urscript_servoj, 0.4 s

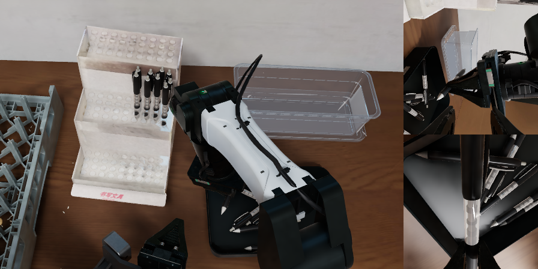R joints 24 126 108 -83 14 50, 367 -142 110, -9 -30 -95, -41 -86 31, 9. L joints -65 93 28 51 -43 -104, 271 -43 167, 92 -34 -18, 19 0 98, 28. Camera 2 -7 879, 53 -10 -84, -4 -100 9
servoj([0.4180, 2.1935, 1.8772, -1.4513, 0.2486, 0.8741]) # right
rq_move(231) # right
servoj([-1.1409, 1.6178, 0.4849, 0.8851, -0.7558, -1.8150]) # left
rq_move(180) # left

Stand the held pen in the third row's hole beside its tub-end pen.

servoj([0.4360, 2.0470, 1.7823, -1.4263, 0.1335, -0.1658]) # right
rq_move(255) # right
rq_move(181) # left
